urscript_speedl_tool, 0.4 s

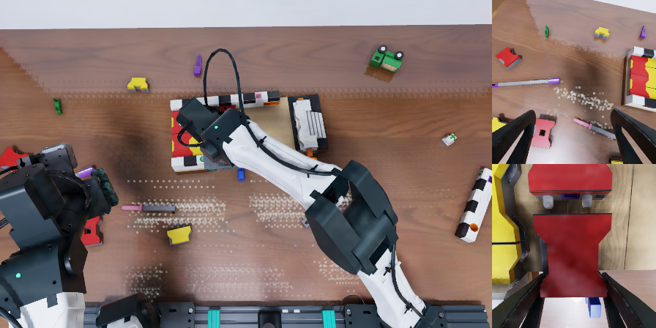R -56 748 300, -1 97 26, 100 -1 9, 52. L -308 583 190, -25 68 69, 94 1 33, 75. Camera 794, -2 93 35, 100 2 0

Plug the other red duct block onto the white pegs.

speedl(in_tool([0.000, -0.001, 0.000, 0.00, 0.00, 0.00]), a=5) # right
rq_move(223) # right
speedl(in_tool([0.000, 0.000, 0.000, 0.00, 0.00, 0.00]), a=5) # left
rq_move(46) # left
